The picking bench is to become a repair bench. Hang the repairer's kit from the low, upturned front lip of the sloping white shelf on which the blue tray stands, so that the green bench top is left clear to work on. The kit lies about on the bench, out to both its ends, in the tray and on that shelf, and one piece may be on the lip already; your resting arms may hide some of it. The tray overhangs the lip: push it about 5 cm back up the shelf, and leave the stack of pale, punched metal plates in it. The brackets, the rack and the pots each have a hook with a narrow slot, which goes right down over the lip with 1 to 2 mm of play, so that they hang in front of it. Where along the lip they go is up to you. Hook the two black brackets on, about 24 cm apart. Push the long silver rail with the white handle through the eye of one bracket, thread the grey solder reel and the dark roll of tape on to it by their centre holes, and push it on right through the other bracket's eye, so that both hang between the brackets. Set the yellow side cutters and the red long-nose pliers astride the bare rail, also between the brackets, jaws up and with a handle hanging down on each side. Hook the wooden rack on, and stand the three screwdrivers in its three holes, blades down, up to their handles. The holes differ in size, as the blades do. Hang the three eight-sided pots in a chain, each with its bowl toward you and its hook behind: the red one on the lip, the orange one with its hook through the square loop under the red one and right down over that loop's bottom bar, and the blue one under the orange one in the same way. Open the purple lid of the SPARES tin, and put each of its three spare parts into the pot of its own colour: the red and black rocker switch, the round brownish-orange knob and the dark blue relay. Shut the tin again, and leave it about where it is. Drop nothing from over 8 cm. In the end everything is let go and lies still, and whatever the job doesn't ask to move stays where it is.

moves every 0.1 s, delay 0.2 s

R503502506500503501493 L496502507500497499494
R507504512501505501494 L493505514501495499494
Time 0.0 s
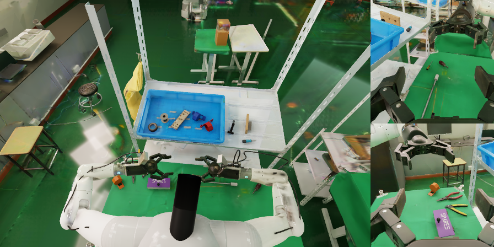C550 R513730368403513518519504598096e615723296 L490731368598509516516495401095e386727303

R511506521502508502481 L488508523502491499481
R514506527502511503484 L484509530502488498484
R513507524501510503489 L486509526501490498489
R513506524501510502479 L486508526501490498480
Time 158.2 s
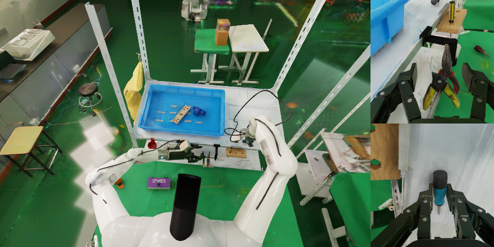C550 R605751424521590539490463592020e593657331 L534755403592530527526506404065e405713338

R495475489501501505490
R490476487503504515490
R487481485504506523490
R485485485505508529490
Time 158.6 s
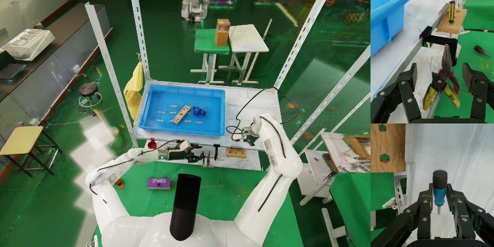C550 R602742420513591540496460592020e597655326 L534755403592530527526506404065e405713338

R481488486506509534490
R482489485506509535490
R482490485506508535490
R482489486506506534490
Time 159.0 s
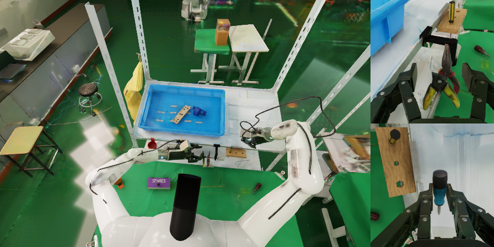C550 R595736415478584549526457586020e611662314 L534755403592530527526506404065e405713338

R483489486505506534490
R485491487505506533490
R486494487506506532490
R492501490505509529490
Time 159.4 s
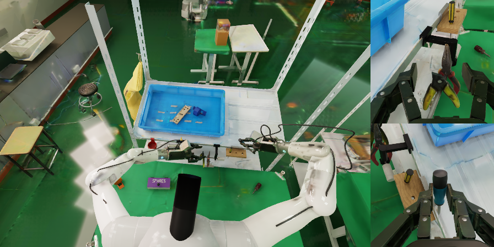C550 R588732409446560559551467580020e622676300 L534755403592530527526506404065e405713338

R497508493504511527490
R501513495504512523490
R503517497502513522490
R503513498501510516490
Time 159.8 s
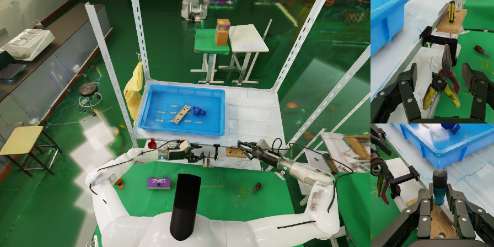C550 R586734406437532571570483569020e626689288 L534755403592530527526506404065e405713338

R502510499500508511490
R501503500500504506490
R501502499
hold
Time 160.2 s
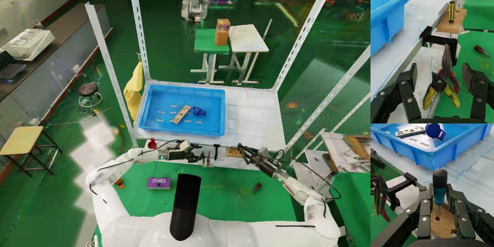C550 R587738405441520578579494561020e627692283 L534755403592530527526506404065e405713338

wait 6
R499501500
R499502500499500499490
R499503500
R501503500499500498490
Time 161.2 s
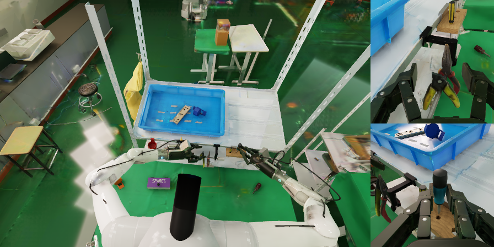C550 R587739406441520578579495561020e627693283 L534755403592530527526506404065e405713338

R501504499
R501503499
R500505500
R500506500
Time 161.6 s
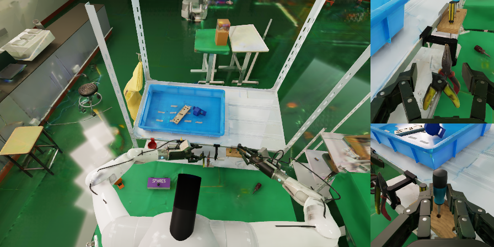C550 R587740405442522578579495561020e627692283 L534755403592530527526506404065e405713338

R500505500
R501505500
R500506501
R499508500
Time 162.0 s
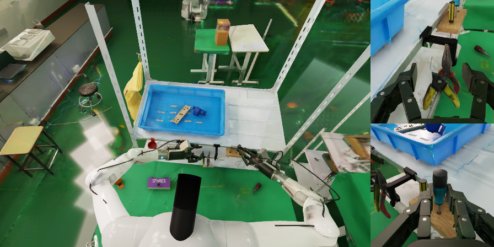C550 R587742405442522578579495561020e627693283 L534755403592530527526506404065e405713338

R500504500
R500504500
R500506500
R500508500
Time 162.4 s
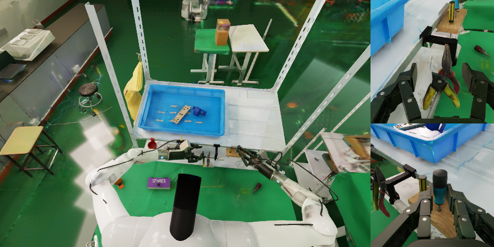C550 R587744406442522578579495561020e626694285 L534755403592530527526506404065e405713338

R500505500
R500505500
R500506500
R500507500
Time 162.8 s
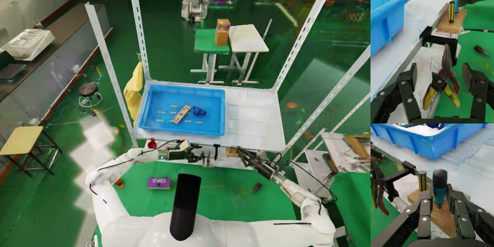C550 R587746406442522578579495561020e626696286 L534755403592530527526506404065e405713338

R500505500
R500504500
R500503500
hold
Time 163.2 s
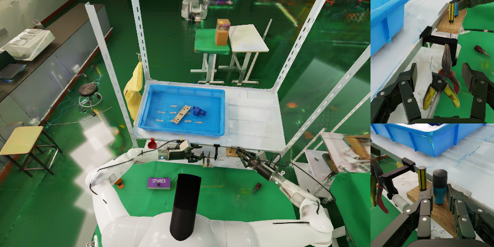C550 R587749406442522578579495561020e626697286 L534755403592530527526506404065e405713338

hold
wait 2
R500500500500500500514
R500500500500500500512
R500500500500500500510
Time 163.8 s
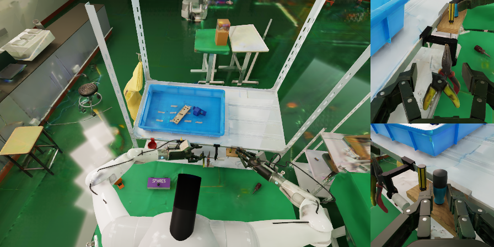C550 R587749406442522578579495561021e626697287 L534755403592530527526506404065e405713338

hold
hold
hold
hold
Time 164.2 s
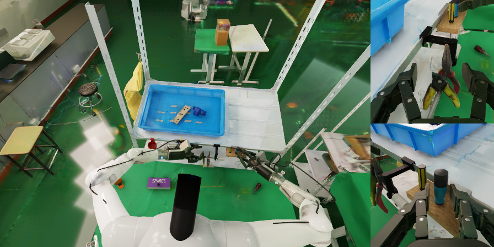C550 R587749406442522578579495561030e626697286 L534755403592530527526506404065e405713338

R502499497
R505498494
R512496487
R517495481
R516497475495499500507
R513499473490497500507
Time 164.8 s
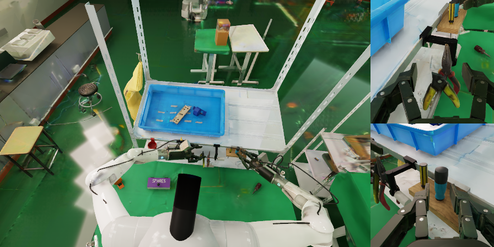C550 R591747401442522578579495561030e626696285 L534755403592530527526506404065e405713338

R505505473481494498514
R497511472473492496511
R496513474469494495510
R496515476467497494505
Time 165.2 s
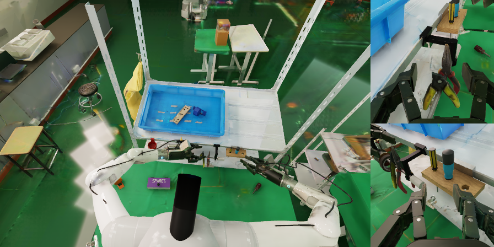C550 R592750390436541565575514565044e626690286 L534755403592530527526506404065e405713338

R504517483469505496500
R513519489470514499500
R524523494473524501500
R528523499475530502500
